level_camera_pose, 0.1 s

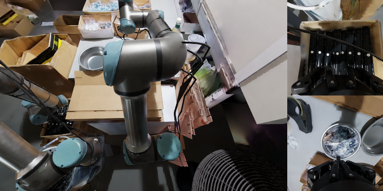R -111 565 780, -10 93 36, -96 0 -27, 0. L -680 994 245, 13 99 -10, -99 12 -6, 52. Camera 754, 2 90 43, 100 -3 0
R472641445490593536404500473000 L330749311513599490401512494052

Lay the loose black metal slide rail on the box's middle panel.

L330749311513599490401512494048
